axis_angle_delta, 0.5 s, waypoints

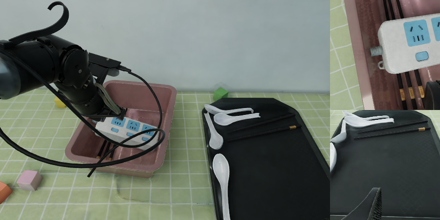R 166 -303 132, 93 -1 -38, 1 -100 3, 100. L 411 157 150, 41 -5 -91, -35 -93 -12, 0. Camera 22 13 530, 73 0 -68, -1 -100 0

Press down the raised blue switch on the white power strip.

left position: -4.7 1.6 4.6; rotation: -0.51 -0.86 -0.07 10.1; gripper: 5.4
